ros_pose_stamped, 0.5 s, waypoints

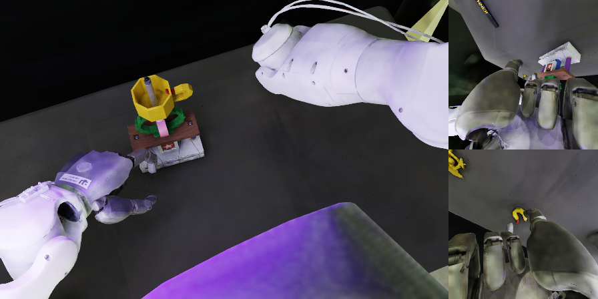R 595 -261 36, -7 -25 -97, -95 31 -1, 39, tips -32 -71 202, -28 -117 199, -14 -76 99, 6 -79 90, 22 -88 79. L 421 70 141, -5 -42 -90, 95 -31 9, 39, tips -47 72 197, -44 120 198, -18 73 100, 1 74 93, 22 80 85. Camera 187 29 789, 35 -14 -93, -37 -93 0
right_pose: {position: {x: 0.5953, y: -0.2607, z: 0.0363}, orientation: {x: 0.582, y: -0.803, z: 0.078, w: 0.103}}
right_gripper: {position: 0.0394}
right_thumb: {thumb_x: -0.0325, thumb_y: -0.0712, thumb_z: 0.2021}
right_index: {index_x: -0.0276, index_y: -0.1174, index_z: 0.1993}
right_middle: {middle_x: -0.0136, middle_y: -0.0764, middle_z: 0.0995}
right_ring: {ring_x: 0.0059, ring_y: -0.0790, ring_z: 0.0902}
right_little: {little_x: 0.0222, little_y: -0.0878, little_z: 0.0792}
left_pose: {position: {x: 0.4206, y: 0.0704, z: 0.1406}, orientation: {x: 0.794, y: 0.567, z: -0.149, w: 0.161}}
left_gripper: {position: 0.0395}
left_thumb: {thumb_x: -0.0474, thumb_y: 0.0723, thumb_z: 0.1975}
left_index: {index_x: -0.0435, index_y: 0.1201, index_z: 0.1977}
left_middle: {middle_x: -0.0183, middle_y: 0.0733, middle_z: 0.0999}
left_ring: {ring_x: 0.0010, ring_y: 0.0742, ring_z: 0.0930}
left_little: {little_x: 0.0216, little_y: 0.0803, little_z: 0.0853}

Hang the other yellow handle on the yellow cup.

right_pose: {position: {x: 0.5934, y: -0.2658, z: 0.0149}, orientation: {x: 0.583, y: -0.802, z: 0.078, w: 0.102}}
right_gripper: {position: 0.0416}
right_thumb: {thumb_x: -0.0322, thumb_y: -0.0719, thumb_z: 0.2019}
left_pose: {position: {x: 0.4205, y: 0.0704, z: 0.1405}, orientation: {x: 0.794, y: 0.567, z: -0.150, w: 0.161}}
left_gripper: {position: 0.0421}
left_thumb: {thumb_x: -0.0473, thumb_y: 0.0726, thumb_z: 0.1974}
left_index: {index_x: -0.0434, index_y: 0.1196, index_z: 0.1976}
left_ring: {ring_x: 0.0011, ring_y: 0.0741, ring_z: 0.0931}
